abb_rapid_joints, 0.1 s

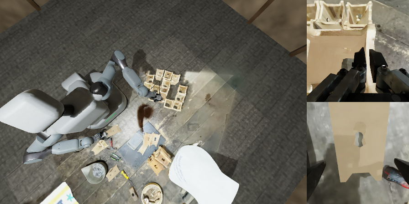R joints -81 28 -16 114 1 -28 -21, 137 -175 94, 8 36 -93, 97 -23 0, 101. L joints 122 -40 -70 -123 -88 29 -41, 322 556 329, 56 37 -75, 52 -85 -4, 7. Camera 411 341 1449, -12 12 -98, 69 72 0
T_ROB_R: MoveAbsJ [-81.3,28.0,-15.6,113.6,1.2,-28.0,-21.1], vmax, fine, tool0;
T_ROB_R: g_MoveTo 101.0;
T_ROB_L: MoveAbsJ [122.2,-40.1,-69.7,-123.0,-87.8,29.0,-41.4], vmax, fine, tool0;
T_ROB_L: g_MoveTo 7.0;

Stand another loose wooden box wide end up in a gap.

T_ROB_R: MoveAbsJ [-80.2,30.0,-16.5,112.0,0.2,-28.1,-21.7], vmax, fine, tool0;
T_ROB_R: g_MoveTo 101.3;
T_ROB_L: MoveAbsJ [122.3,-38.2,-64.8,-120.0,-86.2,23.9,-39.7], vmax, fine, tool0;
T_ROB_L: g_MoveTo 0.0;
